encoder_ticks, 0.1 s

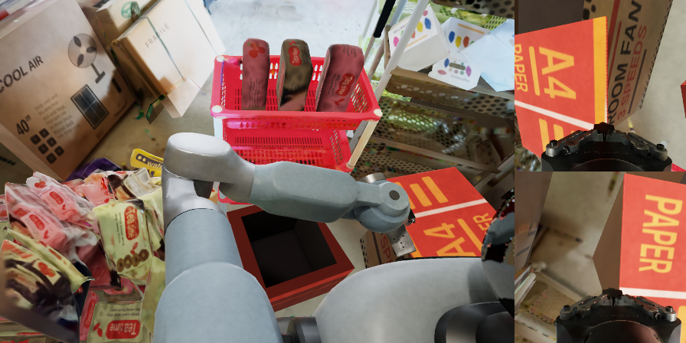R joints 66 28 -146 66 -94 27 48, 424 -582 501, 11 20 -97, -34 93 15, 0. L joints -10 -78 70 -105 31 21 49, 339 -235 501, 24 -55 -80, -10 80 -59, 0. Camera -2 201 1227, 58 -7 -81, -4 -100 6
2802,2368,392,2796,977,2355,2592,0,1933,1157,2840,848,2405,2291,2603,0

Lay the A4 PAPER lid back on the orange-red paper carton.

2802,2368,393,2796,976,2355,2592,0,1935,1156,2840,848,2403,2290,2602,0
